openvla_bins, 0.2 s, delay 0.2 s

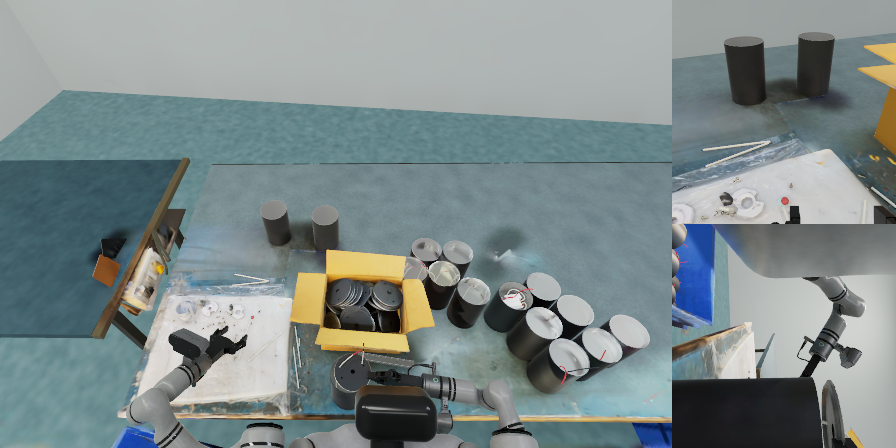R 95 410 959, -99 -11 12, -2 -65 -76, 3. L -308 335 1073, 35 -22 91, 91 30 -28, 64. Camera 1181, -2 -65 -76

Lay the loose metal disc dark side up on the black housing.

131 133 133 128 128 128 0 128 128 128 128 128 128 255
